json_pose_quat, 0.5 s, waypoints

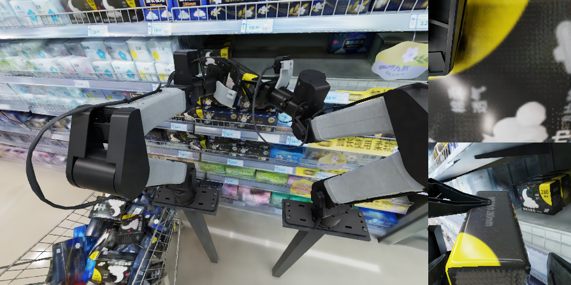R 296 21 93, 64 76 9, 76 -60 -26, 75. L 322 91 85, 77 -59 -25, -11 26 -96, 89. Camera -244 2 404, 65 21 -73, 20 -97 -10
{"right": {"position": [0.296, 0.021, 0.093], "rotation": [0.398, -0.642, -0.202, -0.624], "gripper": 0.075}, "left": {"position": [0.322, 0.091, 0.085], "rotation": [0.312, -0.299, 0.731, -0.528], "gripper": 0.089}}

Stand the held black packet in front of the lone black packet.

{"right": {"position": [0.295, 0.021, 0.099], "rotation": [0.394, -0.632, -0.203, -0.636], "gripper": 0.074}, "left": {"gripper": 0.048}}
